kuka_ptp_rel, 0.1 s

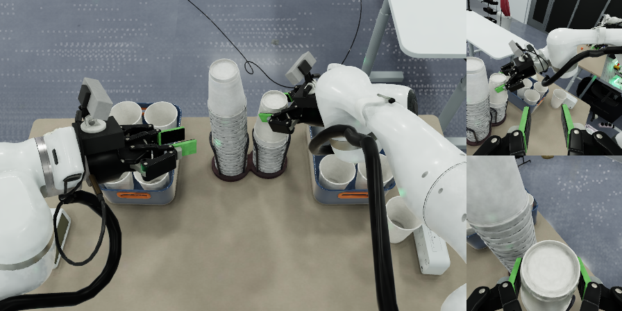R joints 20 14 1 -108 79 149 -96, 679 -83 231, 47 72 -51, 84 -55 0, 68. L joints -43 -38 12 -139 -72 151 69, 427 85 455, 41 -87 -26, -81 -48 33, 44. Camera 0 -4 1058, 55 1 -83, 0 -100 -2

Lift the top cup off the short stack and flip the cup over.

R: PTP_REL {A1 0.05, A2 -1.53, A3 -0.32, A4 0.97, A5 -3.64, A6 -1.00, A7 4.26}
R: GRIP(67.6)
L: GRIP(44.1)
